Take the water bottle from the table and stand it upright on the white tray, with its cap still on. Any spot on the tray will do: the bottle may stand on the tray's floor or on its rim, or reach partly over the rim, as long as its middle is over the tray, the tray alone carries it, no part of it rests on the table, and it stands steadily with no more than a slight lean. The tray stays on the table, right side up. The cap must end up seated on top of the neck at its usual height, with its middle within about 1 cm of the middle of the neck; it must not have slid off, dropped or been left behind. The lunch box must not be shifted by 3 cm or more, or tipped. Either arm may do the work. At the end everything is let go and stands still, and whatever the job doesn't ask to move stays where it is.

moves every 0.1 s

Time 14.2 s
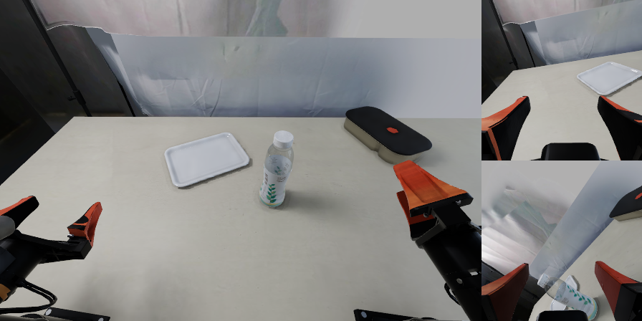C547 R566560297490491599558581513100 L423578295497521598599516500100

L508494503500504499500
L517488506499509498500
L528482510499514497500
L536475513500518496500
L531478512501515496500
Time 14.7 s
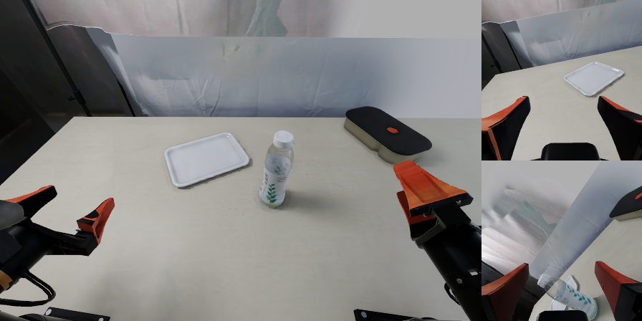C547 R566560297490491599558581513100 L431575298512525596598514484100

L533479512501514496500
L536480512500515496500
L535481511500514497500
L538482511500514496500
L541484511499514496500
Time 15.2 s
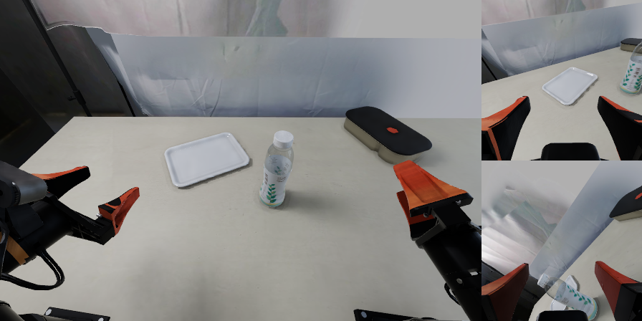C547 R566560297490491599558581513100 L444570302532527591593511464100

L543485511499514496500
L545487511499513496500
L546489510499513496500
L547490509498512496500
L532491506499508496500
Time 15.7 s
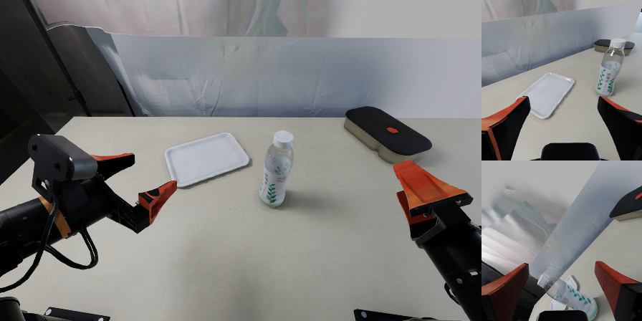C547 R566560297490491599558581513100 L462567306549530582584508447100

L532493505499507496500
L537496504499509497500
L545497505499511497500
L532496504500507497500
L533498502500507497500
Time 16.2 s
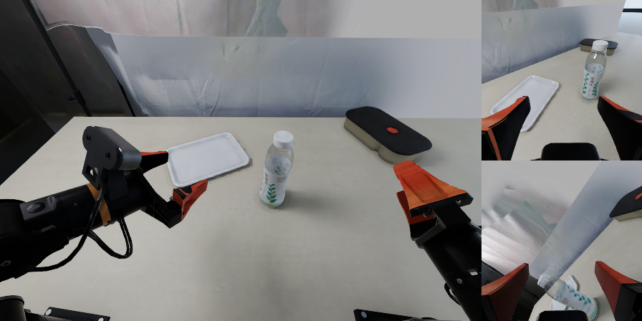C547 R566560297490491599558581513100 L475569308558533575578504438100

L537502502499508498500
L544502503499509497500
L532500502500506497500
L533504501500506498500
L536506501500506498500
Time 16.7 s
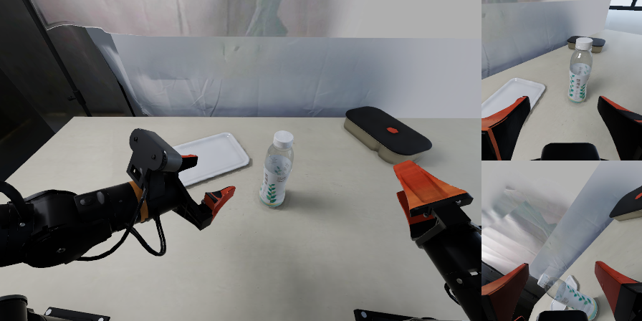C547 R566560297490491599558581513100 L488573309565535568572503430100

L540508502500506498500
L531505502500505498500
L525505503500503498500
L522505503500503498500
L521506502501503498500
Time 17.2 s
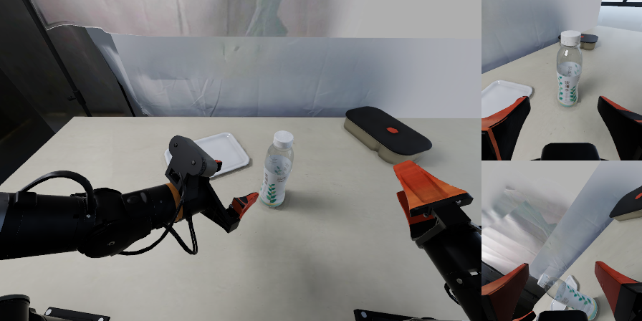C547 R566560297490491599558581513100 L499578310568537564568502427100

L519504502501502498500
L516502502501502498500
L514501502
L512500502
L512500501
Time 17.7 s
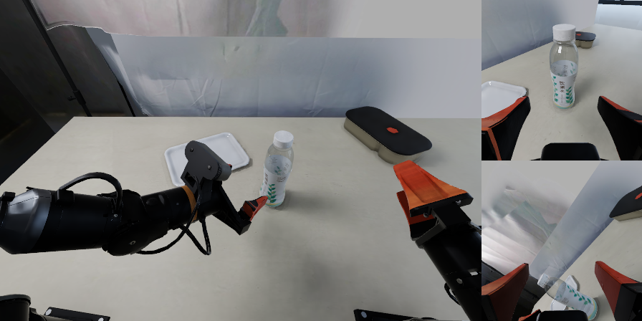C547 R566560297490491599558581513100 L503582311569537562566502425100

L512500502501501498500
L511499502
L509498502
L507496501
L505495501
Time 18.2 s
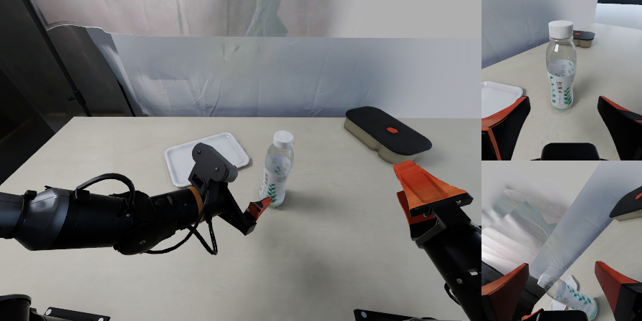C547 R566560297490491599558581513100 L505583311569537562566502425100

L504495500
L504495500
L504495500
L504495501
L504495501
L504495501
L504495501
L504495501
L503496500
L502497500
hold
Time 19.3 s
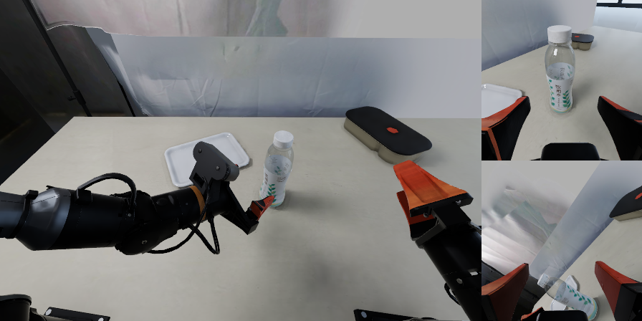C547 R566560297490491599558581513100 L506582311570536562566501425100

hold
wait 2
L511503510
L521507520
L522507523500499500500
L524509524
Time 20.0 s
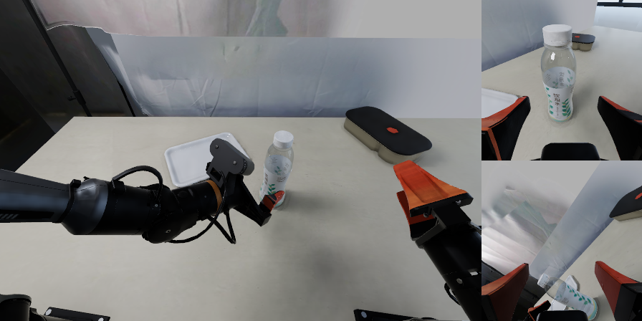C547 R566560297490491599558581513100 L513584317570536562566502425100

L523509524500498499500
L522509523
L514506516
L511505514
L510505513
